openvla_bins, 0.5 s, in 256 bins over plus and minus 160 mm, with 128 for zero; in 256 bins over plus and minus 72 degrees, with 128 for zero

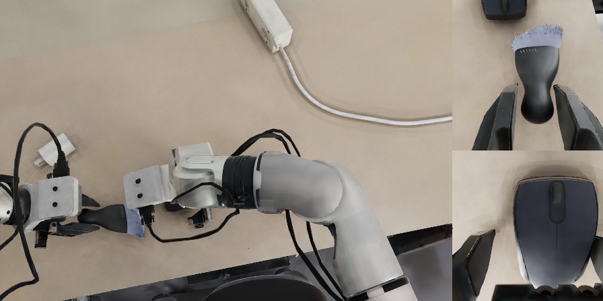R -48 68 934, -1 29 96, -17 -94 28, 74. L -190 93 886, 69 17 70, 5 96 -28, 28. Camera 934, 0 -25 -97

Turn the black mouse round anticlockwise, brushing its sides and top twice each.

129 128 128 128 128 128 236 128 128 128 128 128 128 0
